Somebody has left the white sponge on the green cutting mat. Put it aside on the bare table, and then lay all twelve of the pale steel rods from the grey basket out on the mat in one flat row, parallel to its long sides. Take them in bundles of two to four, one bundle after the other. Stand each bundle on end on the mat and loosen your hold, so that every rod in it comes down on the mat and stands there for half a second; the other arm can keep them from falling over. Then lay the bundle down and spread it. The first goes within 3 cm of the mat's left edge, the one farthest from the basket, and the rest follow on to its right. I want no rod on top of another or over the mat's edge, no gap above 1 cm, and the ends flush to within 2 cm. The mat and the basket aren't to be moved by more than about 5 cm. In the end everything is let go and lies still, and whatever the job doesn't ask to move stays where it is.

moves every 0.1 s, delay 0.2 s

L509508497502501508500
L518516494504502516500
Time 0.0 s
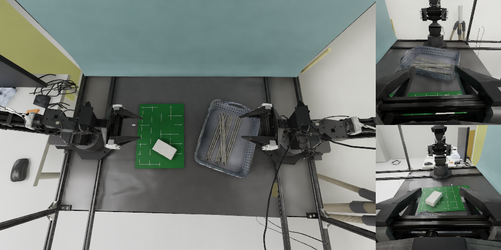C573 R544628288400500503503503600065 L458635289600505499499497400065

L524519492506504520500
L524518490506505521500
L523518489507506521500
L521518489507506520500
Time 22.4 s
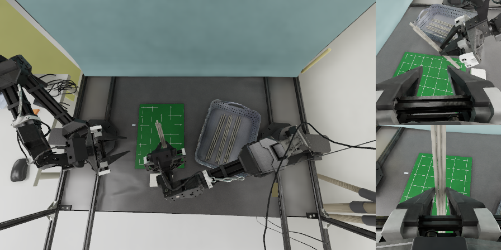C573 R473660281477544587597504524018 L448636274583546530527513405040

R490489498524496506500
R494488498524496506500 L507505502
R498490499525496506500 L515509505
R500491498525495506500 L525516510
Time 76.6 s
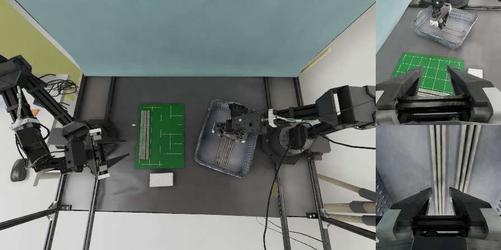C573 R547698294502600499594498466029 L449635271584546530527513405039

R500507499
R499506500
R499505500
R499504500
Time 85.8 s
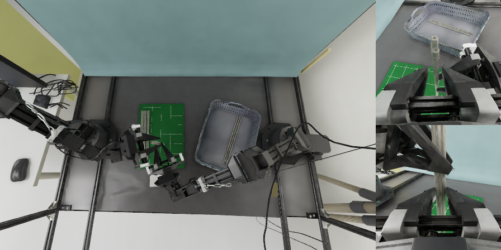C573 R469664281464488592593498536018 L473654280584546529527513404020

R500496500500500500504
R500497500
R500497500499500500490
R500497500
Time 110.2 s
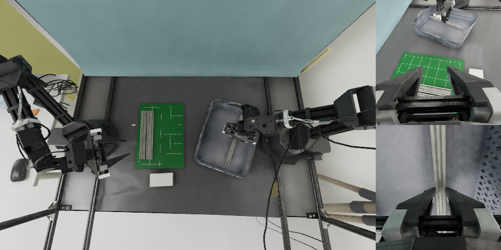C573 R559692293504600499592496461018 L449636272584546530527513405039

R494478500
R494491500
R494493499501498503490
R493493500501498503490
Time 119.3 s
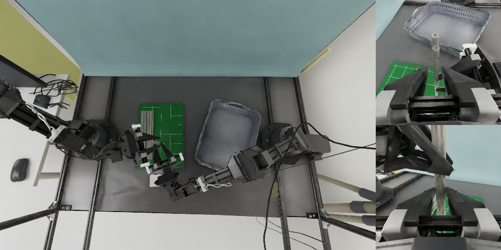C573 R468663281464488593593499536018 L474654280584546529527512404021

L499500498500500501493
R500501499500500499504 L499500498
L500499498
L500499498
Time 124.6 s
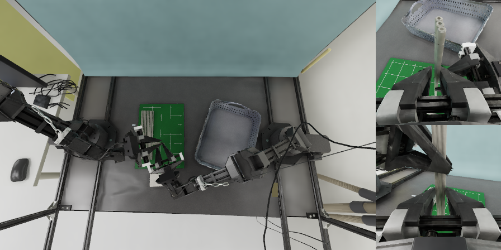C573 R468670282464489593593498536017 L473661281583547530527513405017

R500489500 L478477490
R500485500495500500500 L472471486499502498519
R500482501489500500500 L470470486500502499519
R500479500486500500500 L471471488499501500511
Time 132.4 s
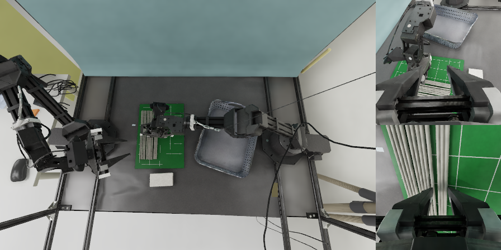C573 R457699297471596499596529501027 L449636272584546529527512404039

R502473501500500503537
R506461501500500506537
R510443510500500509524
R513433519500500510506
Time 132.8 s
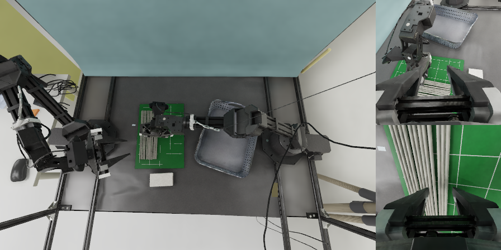C573 R458694297470595499595530501059 L449636272584546529527512404039

R517434532500501510500
R520439542500502510500
R514460533500502506500
R508479518500502503500
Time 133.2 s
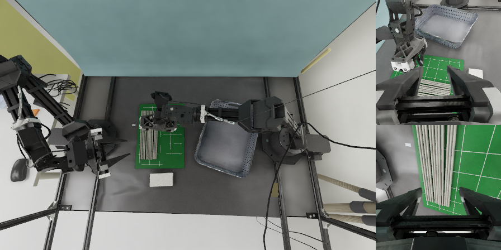C573 R462674303460591498591540503064 L449636272584546529527512404039

R504493504
R503496498
R502494498
R501493498
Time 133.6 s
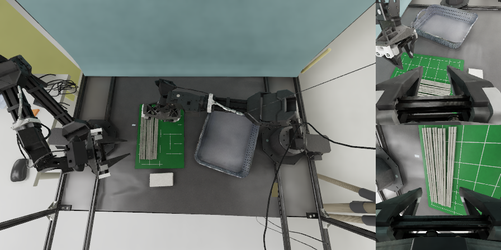C573 R464670309458591499591542501064 L449636272584546529527512404039

R501494498
R501497499
hold
hold
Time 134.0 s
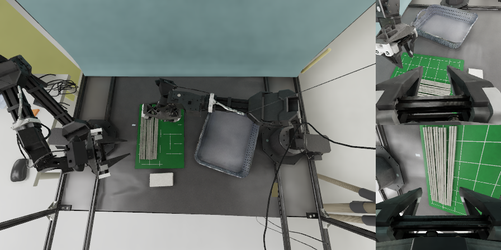C573 R464668308457590499590543501064 L449636272584546529527512404039

hold
hold
hold
hold
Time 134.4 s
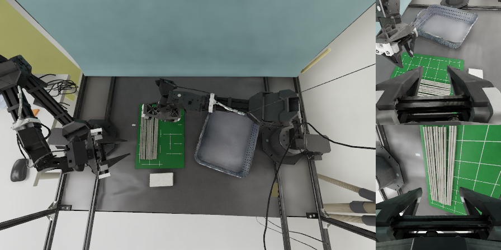C573 R464668308457590499590543501064 L449636272584546529527512404039

hold
hold
hold
hold
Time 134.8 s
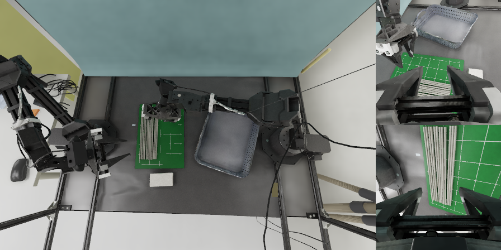C573 R464668308457590499590543501064 L449636272584546529527512404039

hold
hold
hold
hold
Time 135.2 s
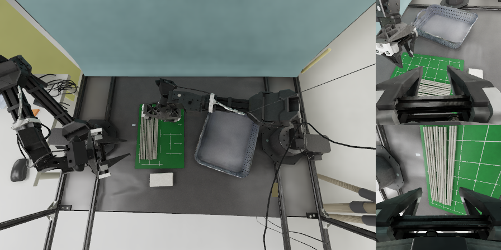C573 R464668308457590499590543501064 L449636272584546529527512404039

done
